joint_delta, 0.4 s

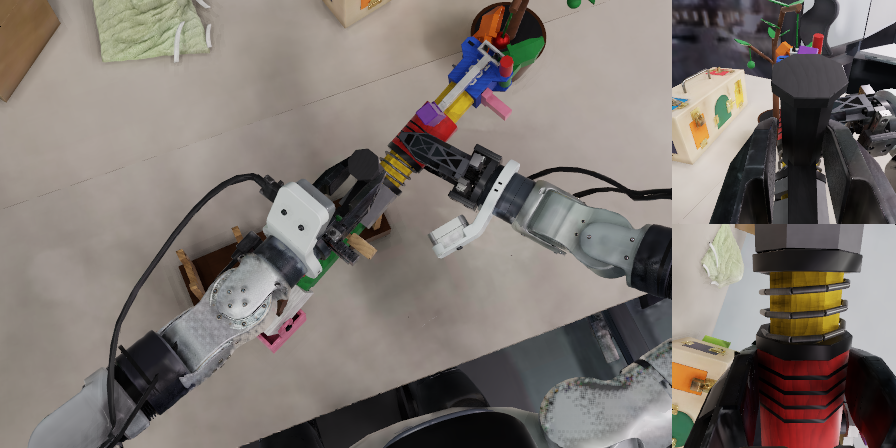R joints -59 -89 79 -28 -21 9 -21, 337 -115 212, 78 62 -8, -14 29 95, 41. L joints -76 65 -78 -26 -87 -9 8, 301 -48 270, 48 -88 -1, -88 -48 2, 22. Camera 66 65 940, 28 -10 -96, -33 -94 0

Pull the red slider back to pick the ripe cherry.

R501508504490487490501495 L502495502506501495490478
